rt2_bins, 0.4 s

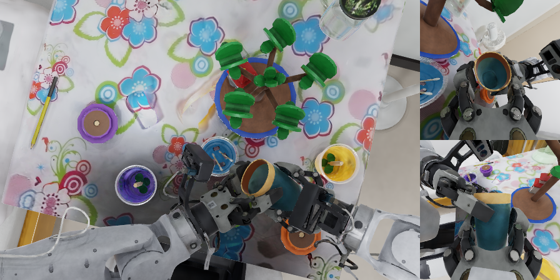R 273 -53 137, 18 91 -36, 97 -22 -6, 73. L 278 -47 150, 69 -71 -15, -33 -49 80, 65. Camera 281 65 849, 6 0 -100, 24 -97 2

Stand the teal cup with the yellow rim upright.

0 127 129 129 129 128 129 76 128 128 129 128 128 128 138
